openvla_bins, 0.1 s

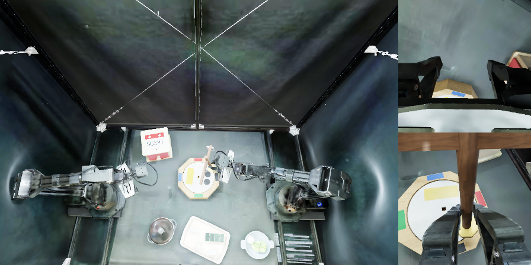R 56 161 1115, -81 -2 59, 27 -90 33, 15. L -311 243 1069, 19 35 92, -39 -83 40, 64. Camera 1247, 1 -44 -90

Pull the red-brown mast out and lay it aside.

141 123 132 129 145 131 0 128 128 128 128 128 128 255
